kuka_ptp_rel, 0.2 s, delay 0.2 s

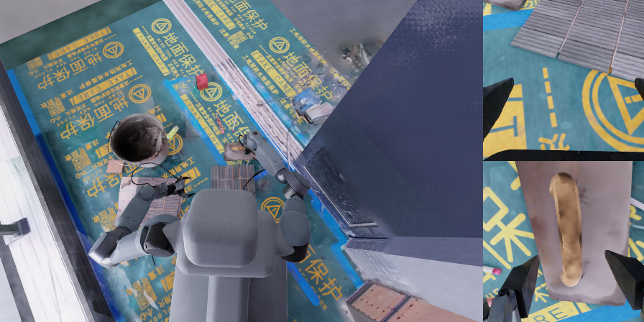R joints -23 77 -26 55 147 27 55, 566 -55 84, 21 15 -97, -98 -2 -22, 63. L joints 85 -39 -17 -81 -16 -16 47, 290 256 118, 32 -72 -62, -91 -41 0, 101. Camera 11 -36 1519, 31 0 -95, 3 -100 1

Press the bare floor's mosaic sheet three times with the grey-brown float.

R: PTP_REL {A1 -0.44, A2 -0.68, A3 1.35, A4 2.64, A5 -1.34, A6 0.82, A7 2.18}
R: GRIP(64.7)
